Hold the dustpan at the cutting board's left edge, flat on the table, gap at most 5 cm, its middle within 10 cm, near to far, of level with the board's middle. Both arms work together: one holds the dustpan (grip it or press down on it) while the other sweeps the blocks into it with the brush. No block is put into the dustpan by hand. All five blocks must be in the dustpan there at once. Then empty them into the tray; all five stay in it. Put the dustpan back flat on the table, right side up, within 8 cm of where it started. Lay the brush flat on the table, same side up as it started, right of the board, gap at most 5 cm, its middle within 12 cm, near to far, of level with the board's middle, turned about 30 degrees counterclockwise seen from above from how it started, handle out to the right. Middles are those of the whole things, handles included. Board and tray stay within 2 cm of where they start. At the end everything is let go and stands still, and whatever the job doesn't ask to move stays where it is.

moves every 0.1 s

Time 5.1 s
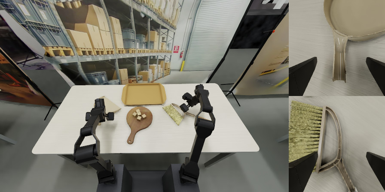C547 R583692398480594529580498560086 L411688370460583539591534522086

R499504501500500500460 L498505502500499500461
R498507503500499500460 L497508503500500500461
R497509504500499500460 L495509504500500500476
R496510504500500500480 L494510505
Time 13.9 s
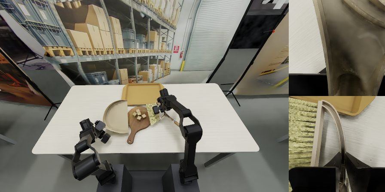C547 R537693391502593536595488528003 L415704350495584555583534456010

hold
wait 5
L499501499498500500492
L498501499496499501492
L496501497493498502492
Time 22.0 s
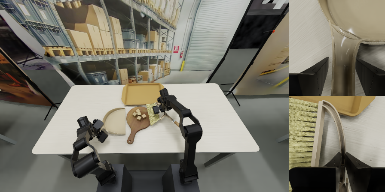C547 R537693391502593536595488528003 L411702349494587549582532453043

L502499504507502498500
L501500503505502498500
L501501503504502498500
L501502503503501499500
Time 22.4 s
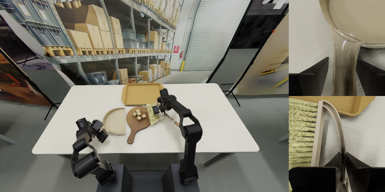C547 R537693391502593536595488528003 L412702351497583555582534454043

L501502502
L500502501
L500501500500500500460
L499500500500500500460
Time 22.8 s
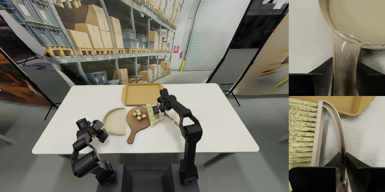C547 R537693391502593536595488528003 L412703351497583556582534454023

L500501500500500500473
L500500500500500500482
L500500500500500500483
L500500500500500500483
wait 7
L501500499
L503500499500499500490
L504501498500498500490
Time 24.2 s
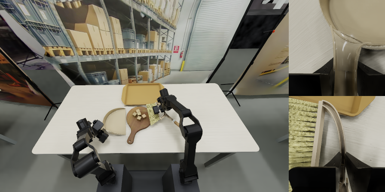C547 R537693391502593536595488527003 L413703351497583556582534455019

L505501498500498500490
L504500498500498500490
L504500499
L504500499500498500490
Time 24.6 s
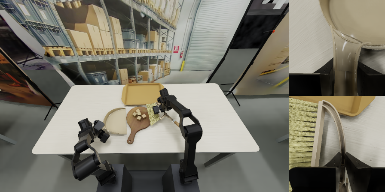C547 R537693391502593536595488527003 L414703350496583556584534457019

L504500498
L502500499
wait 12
R499500500
R497501500
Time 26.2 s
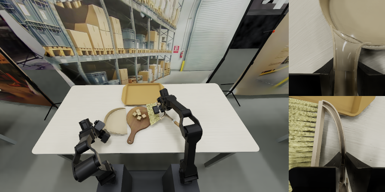C547 R537693391502593536595488528003 L415703350495583556584534458019

R494501500
R491502500499499501497
R488503499
R487503499
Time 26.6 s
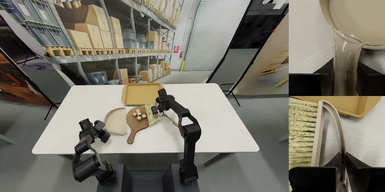C547 R534694391501593536595488528003 L415703350495583556584534458019

R486502498
R486500498
R486500497
R485499497
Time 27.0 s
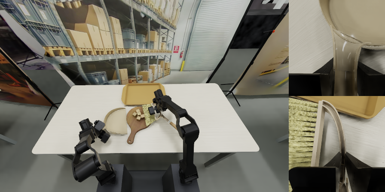C547 R528694390501593536595488529003 L415703350495583556584534458019

R486500497
R486500497
R486500497
R486500497
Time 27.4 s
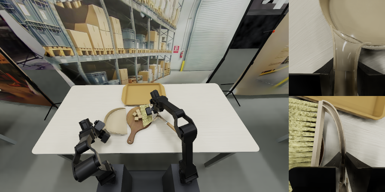C547 R522694389501593536595488529003 L415703350495583556584534458019

R486500497
R486499498
R486499497
R485500497
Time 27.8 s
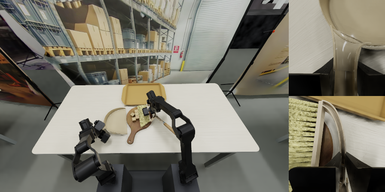C547 R517694387501593536595488528003 L415703350495583556584534458019

R486500497
R486499497
R486500496
R486500497
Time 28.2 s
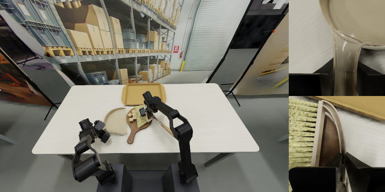C547 R511694386501593536595488528003 L415703350495583556584534458019

R486500497499500499497
R486500497
R486499497
R486500497
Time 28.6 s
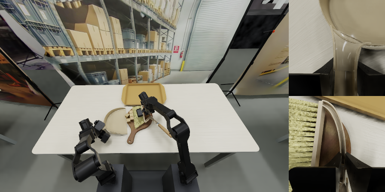C547 R506694385502594535595487529003 L415703350495583556584534458019

R486500497
R486499497
R486499497
R486499497
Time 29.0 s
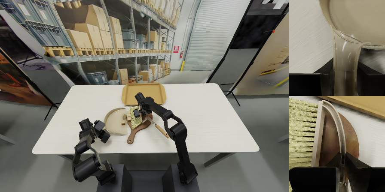C547 R500693384503594535595487529003 L415703350495583556584534458019

R486500497
R486500497
R487500497
R486499497500500499497
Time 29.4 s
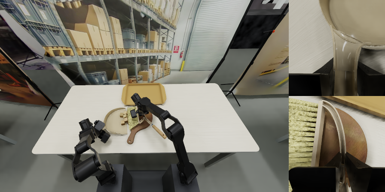C547 R495693383503594535595486529003 L415703350495583556584534458019

R486500498
R486500499
R485501498
R486501498
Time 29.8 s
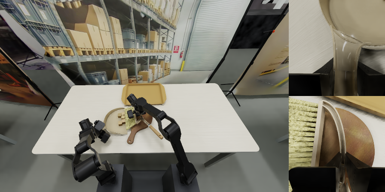C547 R489693382504593536595485529003 L415703350495583556584534458019

R486501497
R486502498
R486502498
R486501498
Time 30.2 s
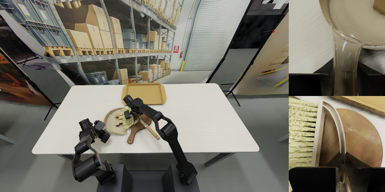C547 R484694381504593536595485529003 L415703350495583556584534458019

R489502498
R491501499
R500496501500499499497
R507492501500498499497
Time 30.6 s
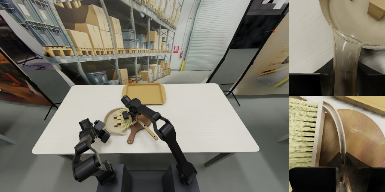C547 R481694380504593535595485529003 L415703350495583556584534458019

R519485504500496500497
R526480505499494501497
R533475507499493502497
R535473507499493501497
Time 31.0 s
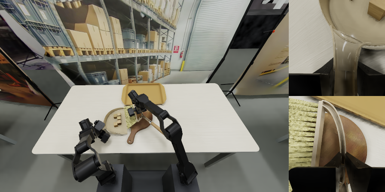C547 R492685383500594535592487537003 L415703350495583556584534458019

R535473506499492501497
R535472506499492501497
R531475505500493501497
R527479504499494501497
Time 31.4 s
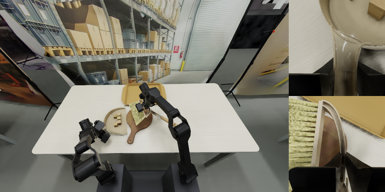C547 R504675386495594533588489545003 L415703350495583556584534458019

R518486503499496501497
R512490502500497501497
R504495500
hold
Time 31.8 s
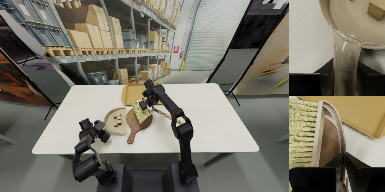C547 R510671387492594533587490549003 L415703350495583556584534458019

hold
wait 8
L499498499500499499490
L499496498
L496490499501500498490
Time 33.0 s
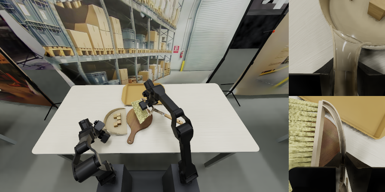C547 R510671387492594532587490549003 L415702350495583555585533458019

L495485501502501498490
L494479508503501498490
L495477514503501498490
L495475523
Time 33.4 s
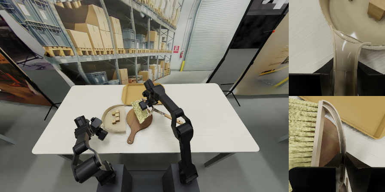C547 R510671387492594532587490549003 L412694353498582558585532458019

L497476528501502500490
L498475531
L498475532501502500490
L499475532501502500490
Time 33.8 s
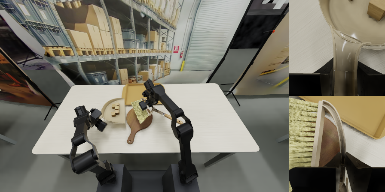C547 R510671387492594532587490549003 L411685366500581558584532456019

L499475533501503501490
L499475533
L498475532500502500490
L498478527500502500490
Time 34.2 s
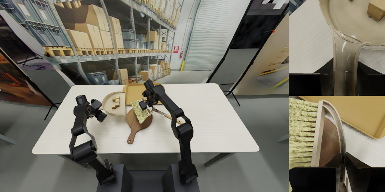C547 R510671387492594532587490549003 L411677378501582558582532453019

L499482524
L500488516
L499491511501501501490
L500495505
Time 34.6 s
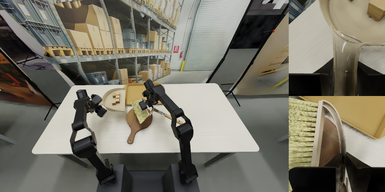C547 R510671387492594532587490549003 L411673384502582558581532451019

L499497502
hold
L500498500
L500498500
hold
R502501501 L500499502
R503502500499499500497 L501500503
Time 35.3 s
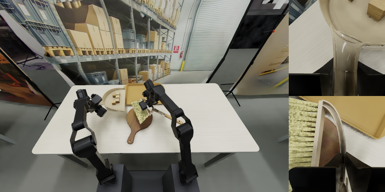C547 R510671387492594532587490549003 L410673384502582558581533451019

R505503500499497500497 L502501506
R507505500500496500497 L502502509
R510508501500495500497 L503503512
R511508501499494501497 L502503513500501501490
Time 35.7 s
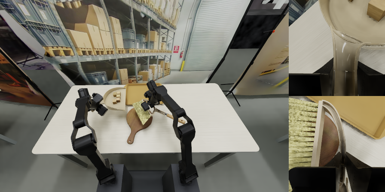C547 R513673387490595531584491554003 L411674388502582558581533451019

R511508501499494501497 L503503514
R511508500499495501497 L503503514
R511507500500495501497 L503503514500501501490
R511507501500494501497 L502504513
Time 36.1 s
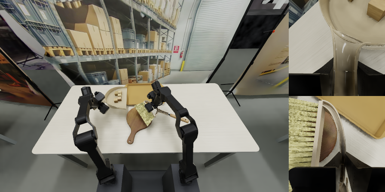C547 R518676388486595529580494560003 L412676394502582557579534450019

R512507501499494500497 L503503514
R511507501499494500497 L504503514
R512508500499494501497 L503503514501501501490
R511509500499494501497 L503504514
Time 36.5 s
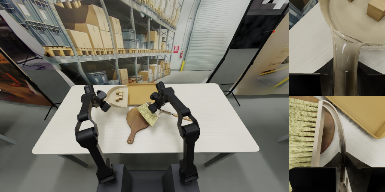C547 R523679388483595526575495566003 L414678399502582557579534449019

R512509500499494501497 L502503514
R512507501500495501497 L503503514500501501490
R511508501500495501497 L503503513
R511508500499494500497 L503503513
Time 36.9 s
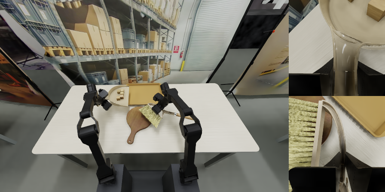C547 R527682388480595524570497571003 L415679404501582557578535448019

R511508500499494500497 L503503514
R512508500499494501497 L504503514500501501490
R513508501499495501497 L503503514
R512509500499494501497 L503503514
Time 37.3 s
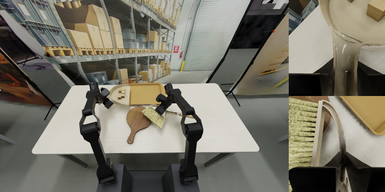C547 R533685388476595521564499577003 L416681410501582557577536447019

R512508500499494501497 L503503513500501501490
R511508500499494501497 L503503513
R512508501499495500497 L503503514
R511509501499495501497 L504504514
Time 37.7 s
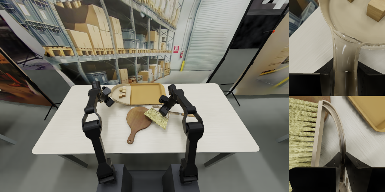C547 R537688388473595518558501582003 L417683415501582557576537446019

R512509501499495501497 L503503513500501501490
R512508500500494501497 L503503513
R512508500499494501497 L504504514
R511508500499494501497 L503503514500501501490
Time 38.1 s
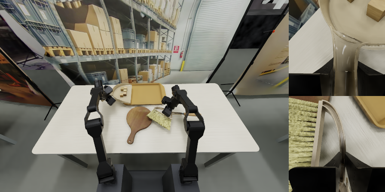C547 R542691389470594515551503586003 L418685420501582557575537445019

R511508501499494501497 L503503514
R512508501500494500497 L503503513
R512508500499495501497 L503502513501501501490
R512508500499495501497 L504501513501501503490
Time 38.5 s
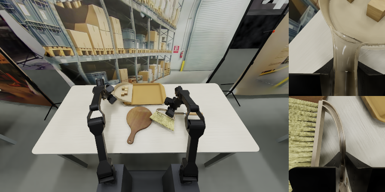C547 R546694389469594512545504589003 L420686425501582557574538444019

R512508501499495501497 L505497512501500505490
R511508501499494500497 L506496512501500506490
R509510500499496500497 L507494511502500507490
R509510499500497500497 L507493511502500508490
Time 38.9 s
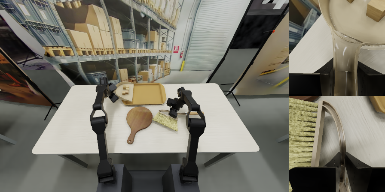C547 R551697389467594508539505592003 L422686429495581558570544444019

R508512499 L507492509502500509490
R507513499 L506491507502499509490
R505512499 L507491504502499509490
R503511499 L507488503503500510490
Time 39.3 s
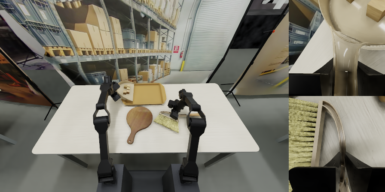C547 R554702388467594508538506592003 L425683433483578560563555445019

R502509500 L507487501502500510490
R501508500 L507486501502500510490
R500506500 L507486501502499510490
R499505500 L507486501502499509490
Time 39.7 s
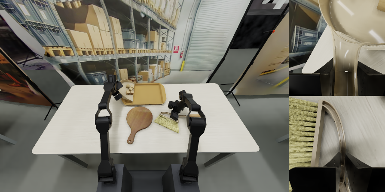C547 R554705388466594508538505592003 L427679433474574562555564446019

R499502500 L507486500502499508490
L507487499502500508490
R500501500500500501527 L506489499501500507490
R500501500500500501527 L505491499501500506490
